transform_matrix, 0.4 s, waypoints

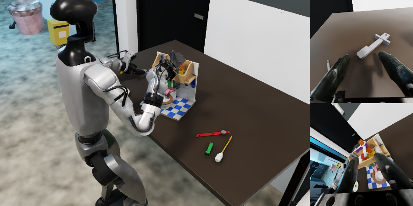R 324 -92 246, 83 50 -26, 32 -80 -52, 37. L 395 275 36, 88 -1 -47, -1 -100 1, 67. Camera -293 -829 783, 47 65 -60, 81 -58 0
right matrix: 0.461 0.318 0.828 0.324 -0.346 -0.796 0.498 -0.092 0.817 -0.516 -0.257 0.246; gripper: 0.037
left matrix: 0.471 -0.009 0.882 0.395 0.006 -1.000 -0.014 0.275 0.882 0.011 -0.471 0.036; gripper: 0.067

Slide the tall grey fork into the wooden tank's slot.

right matrix: 0.461 0.319 0.828 0.324 -0.345 -0.795 0.498 -0.092 0.817 -0.516 -0.257 0.246; gripper: 0.036
left matrix: 0.470 -0.011 0.883 0.417 0.003 -1.000 -0.014 0.275 0.883 0.009 -0.470 0.023
